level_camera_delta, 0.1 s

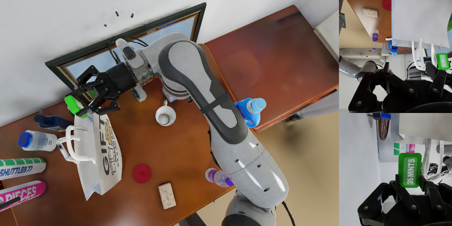R -190 480 121, -84 8 -54, 54 -2 -84, 49. L -253 459 -140, 74 56 38, -46 0 89, 88. Camera 904, 11 97 21, 99 -12 0

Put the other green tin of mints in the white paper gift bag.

R500502497500500499460 L500500500500500500501
